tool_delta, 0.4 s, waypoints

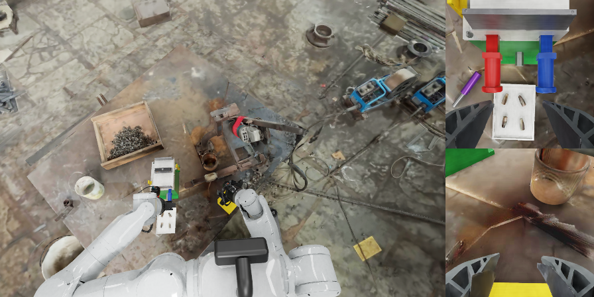R -4 1173 309, -48 74 46, 68 -1 73, 46. L -274 1072 205, -2 97 22, 100 1 5, 52. Camera 1213, -1 91 41, 100 1 0

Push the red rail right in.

R486500518500500500498 L521501506500500500499
